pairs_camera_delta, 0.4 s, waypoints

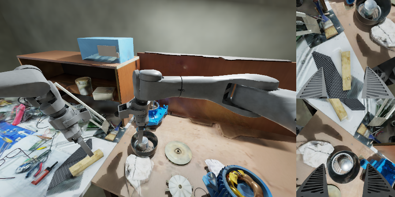R -58 176 647, -13 72 68, -24 -69 69, 119. L -320 247 613, 12 79 60, 71 35 -61, 119. Base. Camera 651, 0 -87 -50

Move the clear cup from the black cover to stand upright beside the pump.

R: position x=+0 y=+0 z=+0 rotation rx=+0.0 ry=-0.1 rz=+0.1 | L: position x=+0 y=+0 z=+0 | base forward=+10 left=-2 turn_left=+0.2
